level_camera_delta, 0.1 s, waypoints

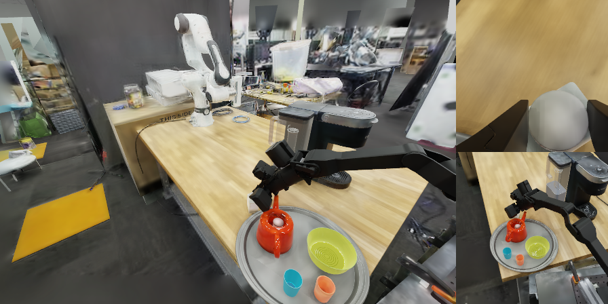R 74 453 482, -64 72 28, 46 5 89, 26. Camera 528, -2 50 87, 100 4 0

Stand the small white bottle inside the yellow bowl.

R503455498500501500493
